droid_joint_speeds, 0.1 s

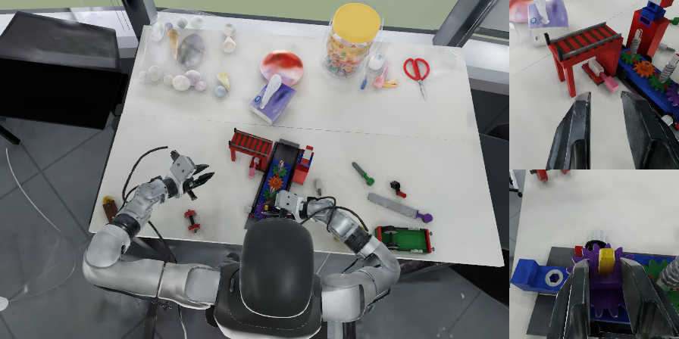R joints -38 -48 44 -17 35 25 36, 237 12 52, 10 86 -49, 99 -12 0, 22. L joints -8 104 -25 -15 -85 -12 -29, 295 176 157, 62 -68 -39, -74 -68 2, 21. Camera -41 37 993, 39 2 -92, 9 -100 2

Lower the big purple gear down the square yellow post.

[0.01, 0.03, 0.05, 0.10, -0.08, -0.08, 0.04, 0.91, 0.00, 0.00, 0.00, 0.00, 0.00, 0.00, 0.00, 0.74]
